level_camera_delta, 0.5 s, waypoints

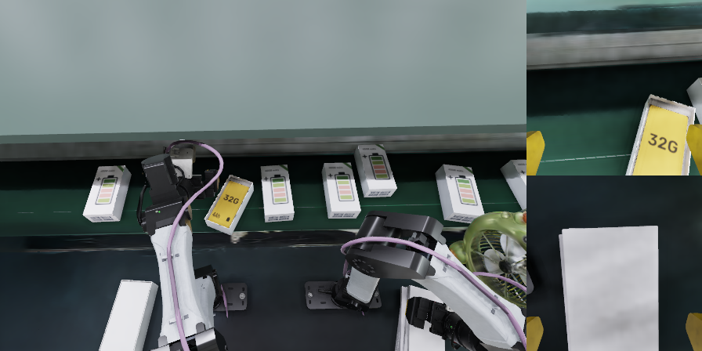R 395 737 79, 9 94 33, 96 1 -29, 94. L -197 631 408, 3 59 81, 100 -2 -2, 94. Camera 849, -1 84 54, 100 1 0

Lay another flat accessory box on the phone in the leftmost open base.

R502527503500500500501 L500500500500500500501
